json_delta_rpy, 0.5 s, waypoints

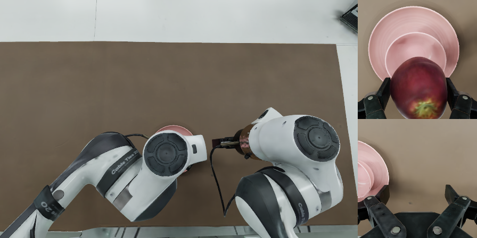R 482 -179 151, 0 9 -100, 5 -99 -9, 87. L 448 16 130, -3 -1 -100, -58 -81 3, 73. Camera 469 5 759, 15 -2 -99, 0 -100 2

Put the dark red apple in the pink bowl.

{"right": {"position": {"x": -9.7, "y": -10.8, "z": 3.0}, "rotation": {"roll": -0.2, "pitch": 0.3, "yaw": 1.2}}, "left": {"position": {"x": 7.2, "y": -2.1, "z": -2.0}, "rotation": {"roll": 1.3, "pitch": -1.6, "yaw": 0.0}, "grip": 0.38}}
